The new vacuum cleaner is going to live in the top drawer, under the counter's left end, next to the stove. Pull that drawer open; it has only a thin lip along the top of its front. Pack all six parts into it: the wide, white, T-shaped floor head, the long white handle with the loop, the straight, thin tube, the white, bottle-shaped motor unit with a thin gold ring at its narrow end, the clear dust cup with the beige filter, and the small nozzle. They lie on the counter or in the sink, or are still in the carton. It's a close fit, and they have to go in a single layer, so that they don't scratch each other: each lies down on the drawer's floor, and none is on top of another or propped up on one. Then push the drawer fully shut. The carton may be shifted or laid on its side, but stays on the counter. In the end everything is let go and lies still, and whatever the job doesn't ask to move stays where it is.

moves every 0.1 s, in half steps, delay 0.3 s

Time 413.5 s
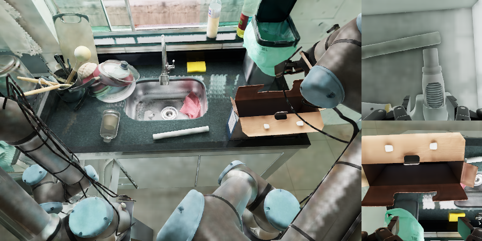C559 R586628368498588548400499497088 L361765307500600500495500400057

L522374521500534500500
L530370513500536500500
L535370501500536500500
L541372490500536500500
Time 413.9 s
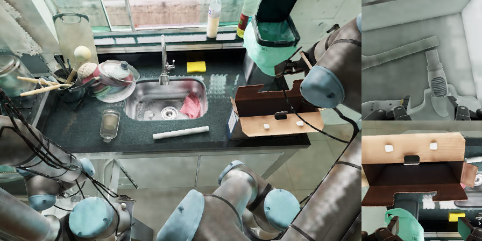C559 R586628368498588548400499497088 L362752311500600500482500402057

L543376479500534500500
L546384469500534500500
L547394461502532500500
L547404455502530500500
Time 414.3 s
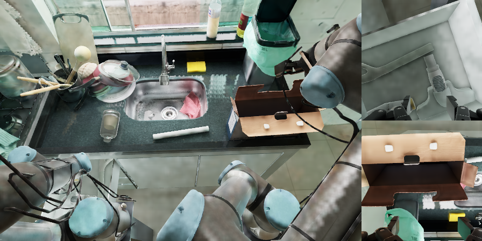C559 R586628368498588548400499497088 L366737312500600500468500405057

L543416452502528500500
L541430454500524500500
L534442458500520500500
L528456465500516500500
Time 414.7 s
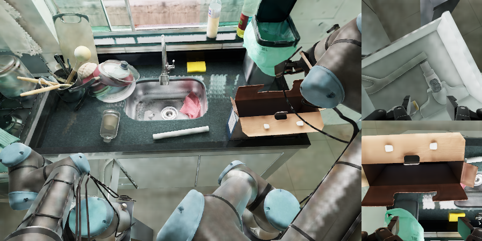C559 R586628368498588548400499497088 L372724308500600500456500410057

L520468474500512500500
L512480482500508500500
L506488489
L503492495
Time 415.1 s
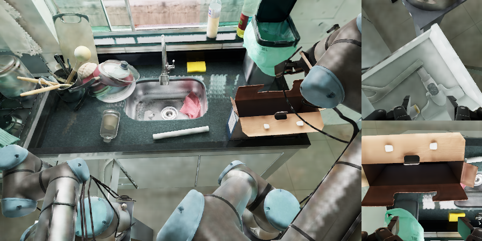C559 R586628368498588548400499497088 L376717302500600500448500415057

L500496498
hold
hold
hold
